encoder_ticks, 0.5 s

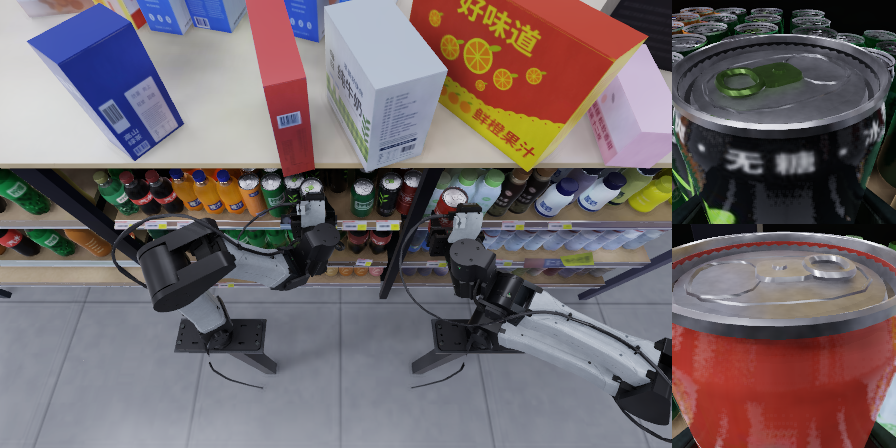R joints 54 28 17 -9 51 15, 226 -217 188, 98 3 -22, 4 -100 2, 57. L joints -60 93 29 43 -62 -20, 297 89 128, 98 5 -17, 6 -100 2, 57. Camera -162 27 869, 47 1 -88, 0 -100 0
2668,2362,2242,1940,2625,2219,57,1365,3106,2382,2536,1345,1824,57

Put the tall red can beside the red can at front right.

2668,2365,2246,1942,2624,2220,43,1486,3288,2454,2706,1482,1920,43
